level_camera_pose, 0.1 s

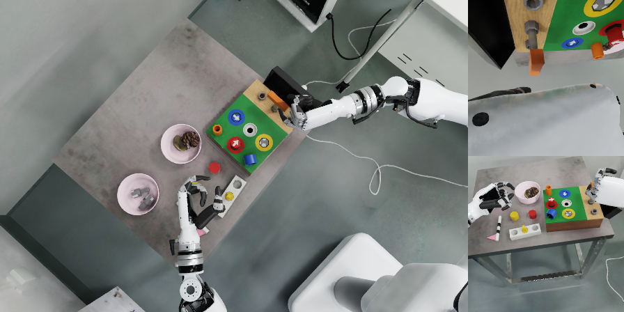R 129 825 269, -73 54 42, -56 -12 -82, 36, tips -39 122 190, -44 175 208, -50 121 152, -70 125 143, -91 131 136. L -51 809 64, 65 -27 71, -71 12 70, 23, tips 22 99 201, 22 159 213, 33 118 159, 55 122 155, 77 127 151. Camera 1001, 0 99 16, 100 0 0
R532706317427554542444488418036t500500500i500500500m500500500r500500500l500500500 L487702266565473571429512570023t500500500i500500500m500500500r500500500l500500500

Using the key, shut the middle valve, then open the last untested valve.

R534707319425550543446490416042t500501500i500499500 L487702266565473571429512570030t500501500i500499500
